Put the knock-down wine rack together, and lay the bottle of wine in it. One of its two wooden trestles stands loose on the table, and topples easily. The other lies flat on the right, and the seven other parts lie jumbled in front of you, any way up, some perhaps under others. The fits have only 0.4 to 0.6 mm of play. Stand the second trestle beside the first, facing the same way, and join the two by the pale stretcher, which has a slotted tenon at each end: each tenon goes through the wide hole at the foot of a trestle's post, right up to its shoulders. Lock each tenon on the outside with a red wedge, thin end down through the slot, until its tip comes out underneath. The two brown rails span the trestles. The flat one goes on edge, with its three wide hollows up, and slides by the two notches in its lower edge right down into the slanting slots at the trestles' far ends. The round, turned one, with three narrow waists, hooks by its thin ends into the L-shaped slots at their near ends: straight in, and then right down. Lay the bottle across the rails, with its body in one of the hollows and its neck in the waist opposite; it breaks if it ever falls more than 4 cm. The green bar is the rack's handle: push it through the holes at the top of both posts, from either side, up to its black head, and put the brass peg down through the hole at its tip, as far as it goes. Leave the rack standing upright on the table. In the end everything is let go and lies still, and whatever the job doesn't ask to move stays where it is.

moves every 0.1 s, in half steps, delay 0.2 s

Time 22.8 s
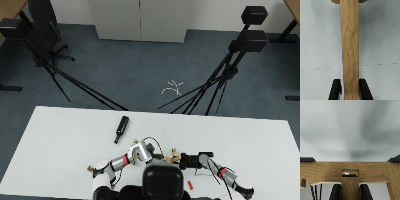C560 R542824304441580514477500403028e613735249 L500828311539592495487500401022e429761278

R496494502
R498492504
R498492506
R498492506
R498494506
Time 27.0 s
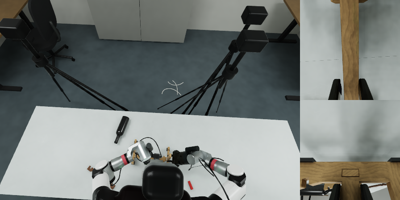C560 R532826307455589507486501401028e607731264 L495830311535594494488498401022e427761278

R466484503501498508490 L536484495499504490490
R466482503503498508490 L536484495501504490490
R468482502503498508490 L536484495501502490490
R468484502503498508490 L536484495501502490490
R476492502501500510490 L536484495501502490490
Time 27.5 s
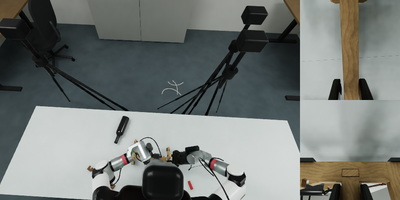C560 R532826307455589507486501401028e607731264 L494830311534594494488498401022e427761278

R484500501499500510490 L536486495501504490490
R468498502499500508490 L536486493499504490490
R452492506 L536484493499502488490
R446488506502498506490 L538484495501502488490
R444484506503498508490 L542482495501502488490
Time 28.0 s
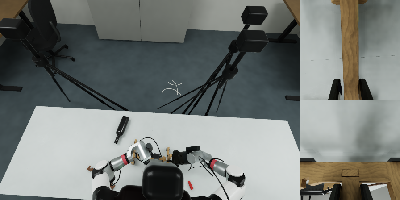C560 R531828307454589506485499401028e606733264 L494830312534594494488498401022e427761278

R448482506503498510490 L546482493501504488490
R452480504503498510490 L548480492501504486490
R454478503503498510490 L550480492501504486490
R454478503503498510490 L550480492501504486490
R456478503503498510490 L550480492501504486490
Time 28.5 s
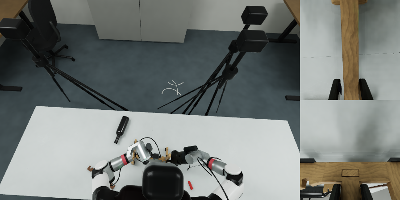C560 R530829307455589506485499401028e605733265 L492831312533594495489498401022e427761278

R456478503503498510490 L550480492501504486490
R456478503503498510490 L550480492501504486490
R456478503503498510490 L550480492501504486490
R470474500503498508490 L550480492501504486490
R484472497502498506490 L550480492501504484490
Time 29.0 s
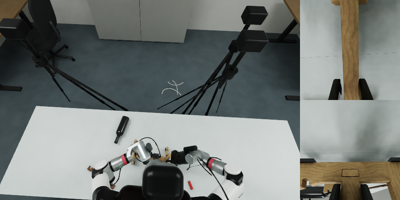C560 R530829307456589506485499401028e605732265 L492831312533594495489498401022e427761278

R502470494502500504490 L548480492501504486490
R514472493502502500490 L542484495499504488490
R518478495 L534488495499502490490
R520482497502500498490 L522492498502502494490
R510490499 L512494499
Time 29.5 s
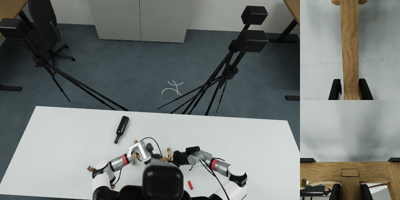C560 R535824306457590507484500401028e608729264 L498829311538592494487499401022e428761278

R506498502
hold
hold
R498500500502500502490
R494500500502500504490
R488500501
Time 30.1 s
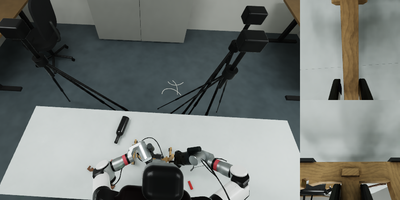C560 R536823306457590508484501401028e609727263 L500828311539592494486500401022e428761278

R486500503
R486500503
R486498503
R486498503
R486498501
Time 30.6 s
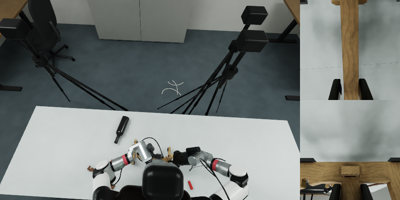C560 R533823306456589508484501401028e609728263 L499828311539592494486500401022e428761278

R492498501
R494498500
R494498500
R494498500
R494498500
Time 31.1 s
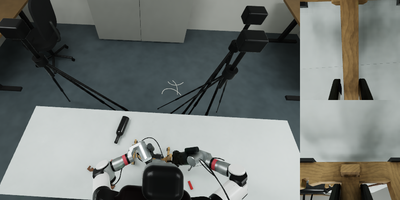C560 R532823306456590508484501401028e607729265 L499828311539592494486500401022e428761278

R494498500
R494498500
R494498500
R495502510 L502498500500500500516
R496508520 L502498500500500500516
R497520540 L498484500500500500512
R504532550498500500490 L488472501
R503526540 L489440513496488500507
R502518528 L489416519494480500507
R503510512 L513422535490460499500
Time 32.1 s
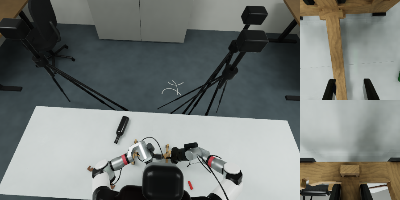C560 R531828315455589508485501401028e603734267 L499822310540592493489497401039e429760280

R502504504 L533442544482440499500
L539450545478434498500
L533450546476432498500e545470537
L509458545474430500500e523466534
L488462551474432500500
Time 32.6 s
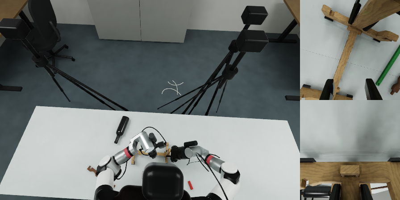C560 R531829317455589508485501401028e601736268 L506806319543590499540480411042e436756286

L457474547472432500500
L437480545472432500500
L421486544470432500500e453476514
L415488544468430500500e445472514
L409488549470430502500
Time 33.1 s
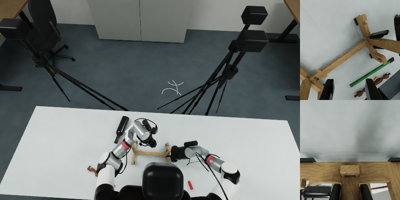C560 R531829316455589508485501401028e601736268 L496799330544590502582461459042e435751290

L413488545470432500500
L416502532468432500500
L421512522466432501500e456484497
L427526510464432501500e453492489
L426536504466434503500
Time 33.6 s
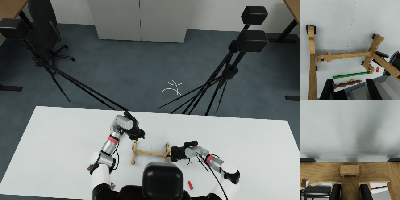C560 R531829316455589508485501401028e601736268 L476797340543590503586458528042e425747290

L437550487464434499500
L440560478464434499500
L445576464462434499500
L451584456462434497500
L460592447462440497500
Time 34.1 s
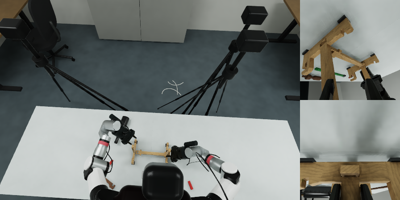C560 R531829316455589508485501401028e601736268 L462810337543591500551476583042e416751284

L468592444464446497500e484534447
L479568455476464496500
L484546467484478499500
L495520484492488501500
L495508492
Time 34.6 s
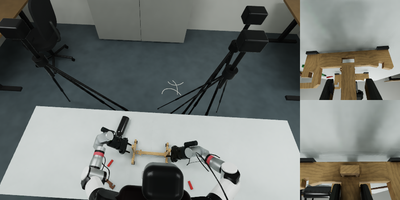C560 R531829316455589508485501401028e601736268 L455828326546588495512499599042e412758273

L496502498
L496502498
L496502498
L496502498
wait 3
L518508497
L536516493
L547518490
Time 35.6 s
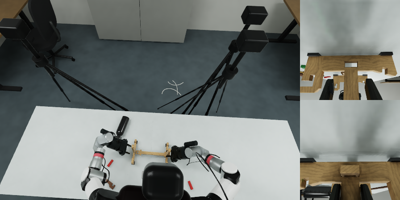C560 R531829316455589508485501401028e601736268 L455829326546589495510500599042e413760272

L546518493
L528510496
L510502499
L500498502500502500460
L500498502500502500460
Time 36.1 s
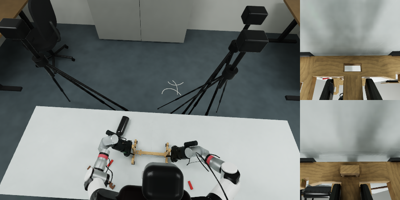C560 R531829316455589508485501401028e601736268 L463833324546588495510500599042e416762271

L502498502500500500472
L502500502502500500473
L500500502502500500473
L500500498500500500473
L500494494
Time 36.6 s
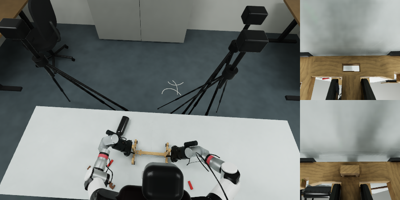C560 R531829316455589508485501401028e601736268 L464832324546588495511500599028e416762271

L497490490
L495488490
L495486492500498498490
L498490496
hold
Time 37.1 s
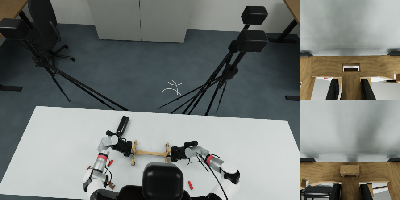C560 R531829316455589508485501401028e601736268 L464830322547588495511500599028e415762269

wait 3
L500500502
L504502504
L504502504
L504500502
L504500500
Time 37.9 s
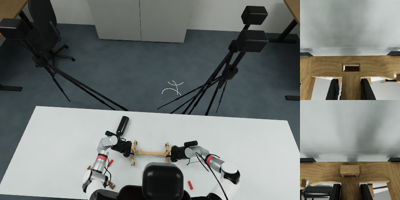C560 R531829316455589508485501401028e601736268 L463830322547588495510500600028e414762268

L504500500
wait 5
L504500500
L508502499
L508500499
L506500500
L506500502
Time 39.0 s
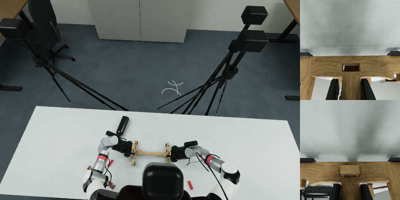C560 R531829316455589508485501401028e601736268 L465830322547588495510500599028e415762269

L506500500
L508500499
L510500499
L510500499
L510500499
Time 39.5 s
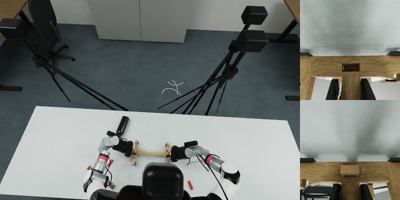C560 R531829316455589508485501401028e601736268 L466830322547588495510500599028e415763268

L506498500
L502498502
hold
hold
R494500500 L498500502
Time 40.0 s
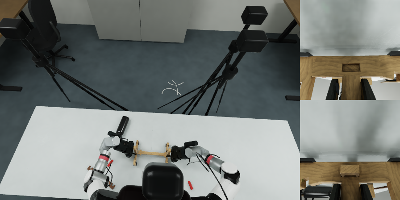C560 R531829316455589508485501401028e601736268 L467830322547588495510500599028e416763269

R488502501 L496502502
R480504503 L494504504500502502490
R476506504 L492506507
R472508504500498496490 L490506507
R470508504 L488506507500502500490
R470506506 L489504509
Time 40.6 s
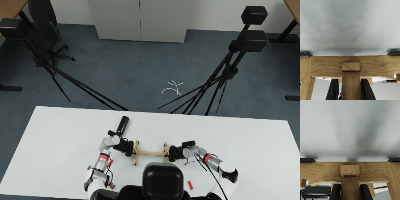C560 R527830317456589507484500401028e599737270 L466831323546588495511500599028e416762270

R476508506500500496490 L489504509500502500490
R484506503 L492502505
R488502503 L496500504
R492500503
R494498500
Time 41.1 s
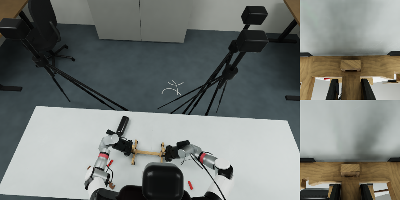C560 R521832318458591507485500401028e595738273 L464833324546589494513500599028e417761272

R494498500
R494498500
R494498500
R494498500
R494498500
R494498500
R496500498 L498500500
R496502498
R496502498500500502514 L498502500500500500514
R496502498500500500514 L498502500500500502514
R496502498500500500511 L498500500500500502511
hold
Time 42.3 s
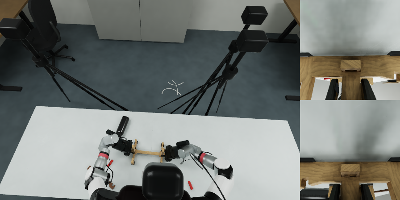C560 R520832318457590507484500401039e594738274 L464833324546589494513500599039e417761272

hold
hold
hold
R514492497 L484492501
R528482496 L472482502
R555466488504494496490 L451462514503502514491
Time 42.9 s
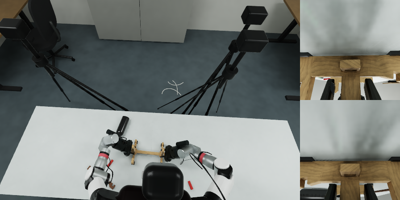C560 R521832317458590507485500401040e596736273 L463832324545589494513500599040e415760273

R575456478510490493490 L436448525508504527491
R571476459523474480495 L435440537516508549495
R556498442534460469500 L441442541517510567500
R543506431536454467500 L449436546521512571500
R527502458525470480500 L472460530513508541500
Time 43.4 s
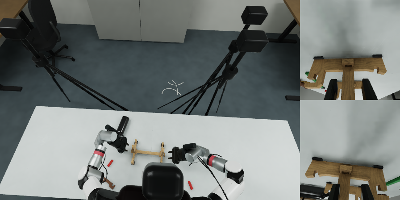C560 R536826309469594514504516401031e606728267 L447820331512599500517498599032e409755275

R529502454527470480500e527502460 L472462530513508541500
R526502466521476482500e521506464 L475476518508504531500
R532506447524470476500 L476462524515514537500
R544504439540456467500 L447458520520520559500e496464528
R550508418541450465500 L447460512529534560500e477464514
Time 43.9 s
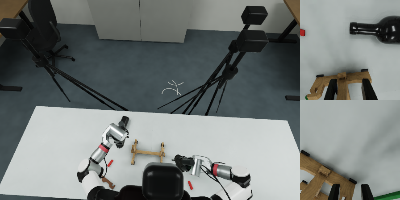C560 R544827299482593531536536414031e612725258 L438811337473596512525495597032e408748281

R552506420541450463500 L441472494530544556500
R552508420541452463500 L445494466527554544500
R550508416539450463500 L448512448523562534500
R552510414539452463500 L450530427518568525500
R552510416539452463500e508508415 L456538415515572517500
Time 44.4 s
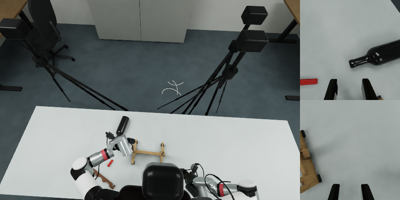C560 R558828280490578561582541460031e618727241 L424806335450567554566490574032e397740276

R554512414539452461500e504508419 L455544407513574513500
R554510416539452463500 L455546405511572511500
R548510420538454465500 L453546401511572513500
R545510426534458467500 L453544409511566513500
R525508456519478483500 L467532436505542510500
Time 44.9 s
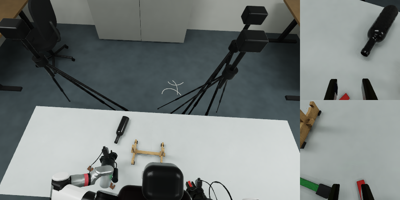C560 R570829261480554582598515514031e619729225 L415815316492550586599491514032e379727256

R514506475509488489500 L470530442505540510500
R503500492506494496500 L483518461506534504500
R509502485506492494500 L468530444505538510500
R505500492506494496500 L483518461506534506500
R506502494 L489536457498538506500
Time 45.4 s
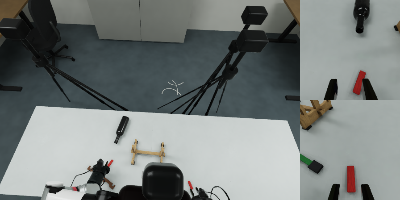C560 R574830254474547585596502528031e618732220 L409821303524543587597498474032e375722248

L508542467500552504500
L513538489498538504500e506522500
L523526512494520502500e504518504
L519510517498508498500
L507502510
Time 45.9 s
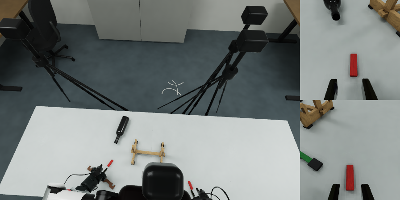C560 R575830254474546585596501529031e617732219 L410830296549547573583500445032e376725247

L504500504
L504498504
L502498504
L502498504
L502498504
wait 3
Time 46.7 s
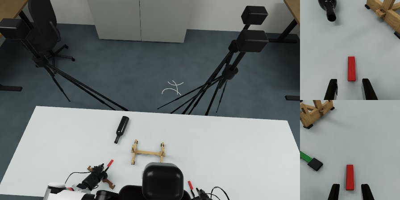C560 R575830254474546585596501529031e617733219 L411830297550547573583500444032e376726247

hold
R498510504 L504510504
R497522508 L507522508
R493540517 L509540513
R492552525 L511552517
R494542523 L511544513
R495528516 L507532508
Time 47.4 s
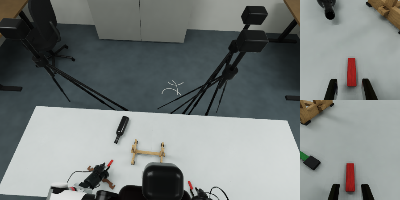C560 R574838256474547584596501529031e615737220 L413837300550546573583500444032e378731247

R499514508500502500469 L502518502498500502468
R498504506500502500469 L500508498498500502469
R498502504500500500483 L498502498500500500483
R498502504500500500484 L498502498500500500484
R498502502500500500484 L498502498500500500484
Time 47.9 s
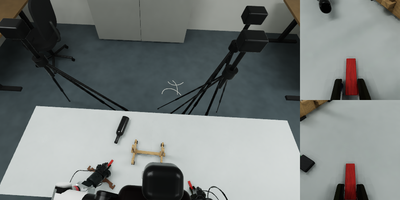C560 R573841257474547585596501529017e613741220 L414841301549546573583500444017e380737248

R498502502500500500484 L498502498500500500484
R500484502 L500484498
R500466500 L500466498
R500456500 L496456498
R500456498 L494456498
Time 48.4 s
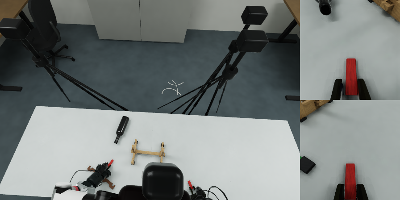C560 R573838258474546585596500529017e614739220 L414838301550546573583500444017e380735248

R500474500 L496476498
R500492498 L496494500
R500500498
hold
hold
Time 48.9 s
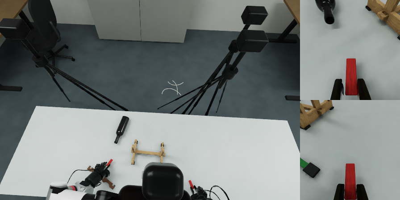C560 R573833258474546585596501529017e617734222 L414832301550546573583500444017e377728248

R494498506494506504490 L504496498494494498490
R489496515491510509490 L512492495488490495490
R473492538481520517490 L531482492477478486490
R462490553470530524490 L543474489466468480490
R449482570464538531490 L557466484458462475490
R445480574460542533490 L557464484456458475490
R464484551480524522490 L540474493475476484490
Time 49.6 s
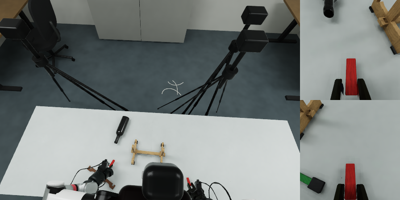C560 R567832266484563576598521503017e618731227 L422828298539559570592476469017e376722250

R464484551482526521490 L544476497473476484490
R458490555464540531490 L554472494456460477490
R440478581465544537490 L576460520452454472490
R446480578466544535490 L575462542452454472490
R441480575467546537490 L582460572450452470490
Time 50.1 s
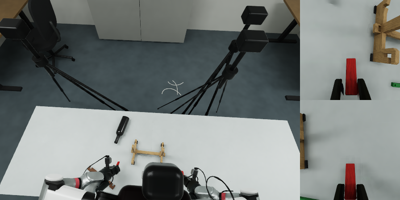C560 R556830280489580559583540461017e618729239 L435822296530576558589456511017e377716258

R446482576467546537490 L579464584454454471490
R470486550484526521490e490504527 L568468577464464477490e531498564
R472486550484526521490e490504521 L560474574464464477490e533500560
R480496524483522517490 L542482557473472482490e525500544
R470486548484526521490 L532490554471472482490
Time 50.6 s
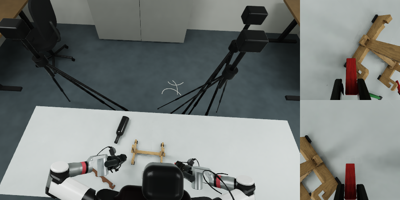C560 R545827293483590539551542425017e615729251 L448817309530587540570452553017e382714271

R480494528485520515490 L523494542477478486490
R476486548484526523490 L513502537473472486490
R482492527485520519490 L506506524477478488490
R479486546484526521490 L504510530471470484490
R468484553470538534490 L502518530458460477490
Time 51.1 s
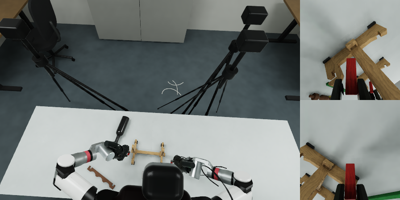C560 R539824302474591531528538412017e612729257 L453816318534590526549459577017e388717279

R467476571469544540490 L498522532456456475490
R466486557474536532490 L506528522462464481490
R459498547478528526490 L515530515471474484490
R460508529489514515490 L526526504485486491490
R469514514498506504490 L528524498496494498490
